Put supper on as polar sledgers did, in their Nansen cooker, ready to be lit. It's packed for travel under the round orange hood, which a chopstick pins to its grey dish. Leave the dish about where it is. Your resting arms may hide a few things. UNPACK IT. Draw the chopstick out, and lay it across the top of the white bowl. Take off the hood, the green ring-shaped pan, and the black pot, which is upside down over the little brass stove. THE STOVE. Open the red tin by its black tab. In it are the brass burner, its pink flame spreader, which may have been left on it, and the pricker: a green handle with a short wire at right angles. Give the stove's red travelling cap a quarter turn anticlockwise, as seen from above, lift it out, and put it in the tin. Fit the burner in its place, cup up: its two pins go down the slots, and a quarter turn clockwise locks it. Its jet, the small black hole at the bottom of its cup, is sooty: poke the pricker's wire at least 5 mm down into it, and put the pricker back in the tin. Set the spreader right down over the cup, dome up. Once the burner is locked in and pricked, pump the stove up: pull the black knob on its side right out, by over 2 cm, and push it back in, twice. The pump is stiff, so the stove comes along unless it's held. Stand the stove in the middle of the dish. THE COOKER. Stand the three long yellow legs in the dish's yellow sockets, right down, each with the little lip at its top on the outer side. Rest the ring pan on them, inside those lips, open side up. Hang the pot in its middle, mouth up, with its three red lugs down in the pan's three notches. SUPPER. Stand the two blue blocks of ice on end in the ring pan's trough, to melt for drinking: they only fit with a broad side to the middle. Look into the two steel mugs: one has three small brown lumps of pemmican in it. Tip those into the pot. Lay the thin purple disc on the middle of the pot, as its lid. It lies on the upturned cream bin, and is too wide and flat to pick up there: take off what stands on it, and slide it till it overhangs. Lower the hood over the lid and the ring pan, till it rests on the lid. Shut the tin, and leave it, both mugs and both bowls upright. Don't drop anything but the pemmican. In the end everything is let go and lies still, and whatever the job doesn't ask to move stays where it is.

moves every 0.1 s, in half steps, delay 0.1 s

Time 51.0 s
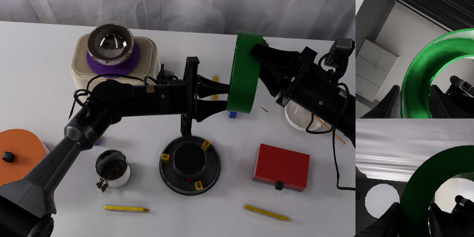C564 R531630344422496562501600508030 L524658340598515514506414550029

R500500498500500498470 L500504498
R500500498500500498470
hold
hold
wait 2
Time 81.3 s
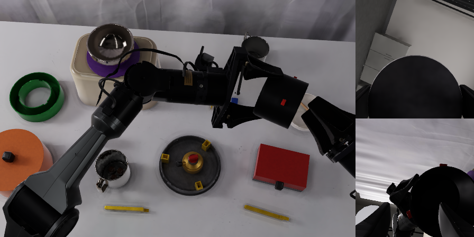C564 R553634321438495578511598515050 L540644334598519504516409538086

L501506512
L501506510
L501504510
L501504510
L501504510
L501504510
L501504510
L501504508
L500502506
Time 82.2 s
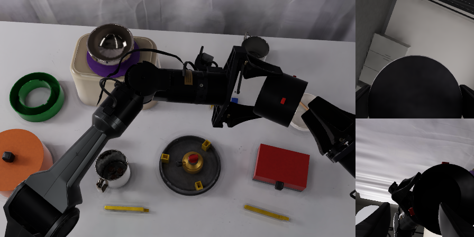C564 R553634321438495578511598515050 L540645335598518504515409539086

hold
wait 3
R493498513
R490496523500502498500
R488494527
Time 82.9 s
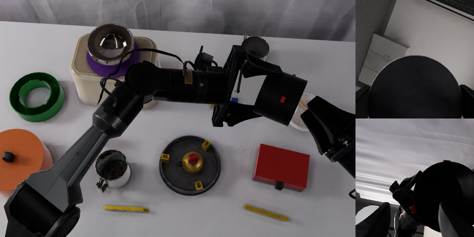C564 R551634321438495578510598515050 L540645335598518505515409539086

R492492523
R493494519
R491494515
R491494515
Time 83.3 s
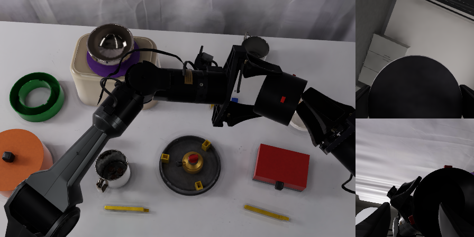C564 R550635326439496579510599513050 L540645335598518505515409539086

R489492513
R489492515
R493492511
R496492506
